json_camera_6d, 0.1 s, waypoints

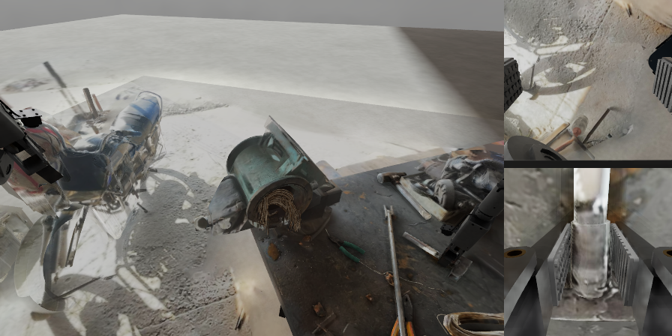R 599 280 742, 0 79 61, 76 -39 51, 26. L -406 -3 477, 2 59 81, 73 55 -41, 81. Base. Camera 698, 0 -79 -61
{"right": {"position": [0.599, 0.280, 0.742], "rotation": [-0.646, -0.465, 0.605, 0.763, -0.392, 0.513], "gripper": 0.026}, "left": {"position": [-0.406, -0.003, 0.477], "rotation": [0.685, -0.596, 0.418, 0.728, 0.549, -0.411], "gripper": 0.081}, "base": [0.000, 0.000, 0.000]}

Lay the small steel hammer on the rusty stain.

{"right": {"position": [0.599, 0.282, 0.743], "rotation": [-0.653, -0.457, 0.604, 0.757, -0.401, 0.516], "gripper": 0.041}, "left": {"position": [-0.407, -0.003, 0.476], "rotation": [0.684, -0.596, 0.420, 0.729, 0.548, -0.410], "gripper": 0.081}, "base": [0.000, 0.000, -0.001]}
